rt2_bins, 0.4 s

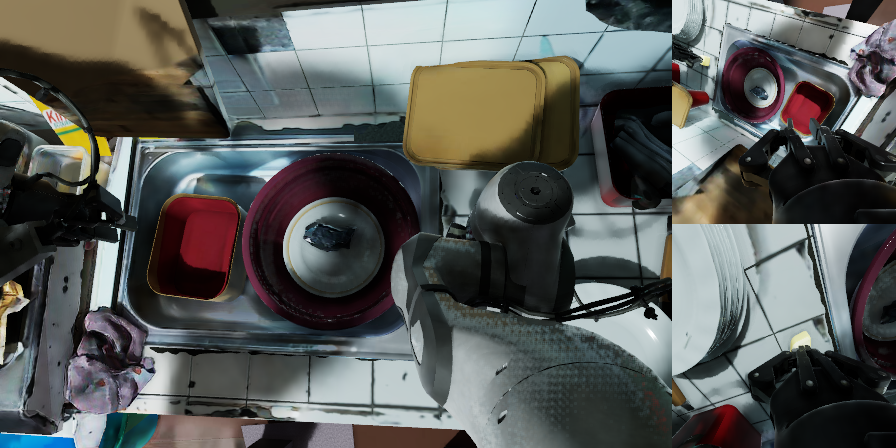R 498 -256 124, 0 0 -100, 39 92 0, 5. L 501 276 320, 0 -33 -94, -35 89 -31, 37. Camera 358 -130 916, 24 15 -96, 2 -99 -14

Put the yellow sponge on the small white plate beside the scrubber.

0 128 131 150 128 128 128 255 128 128 128 128 128 128 150
